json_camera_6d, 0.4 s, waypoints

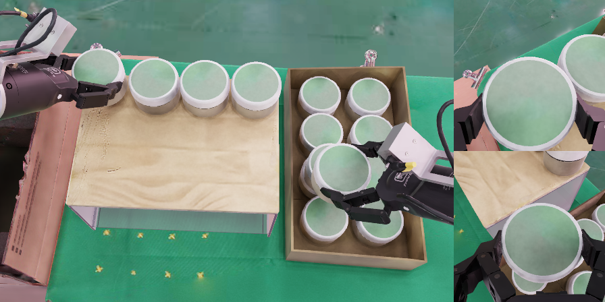R 175 30 769, -62 -15 77, 58 -75 32, 84. L -219 -131 841, 39 -25 89, 83 51 -22, 84. Camera 969, 0 -39 -92
{"right": {"position": [0.175, 0.030, 0.769], "rotation": [-0.529, -0.643, -0.554, 0.577, -0.751, 0.321], "gripper": 0.084}, "left": {"position": [-0.219, -0.131, 0.841], "rotation": [0.401, -0.820, -0.407, 0.829, 0.514, -0.219], "gripper": 0.084}}

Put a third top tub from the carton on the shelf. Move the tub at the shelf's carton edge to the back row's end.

{"right": {"position": [0.171, 0.018, 0.764], "rotation": [-0.526, -0.642, -0.558, 0.578, -0.751, 0.319], "gripper": 0.070}, "left": {"position": [-0.214, -0.126, 0.852], "rotation": [0.401, -0.821, -0.407, 0.830, 0.514, -0.218], "gripper": 0.070}}
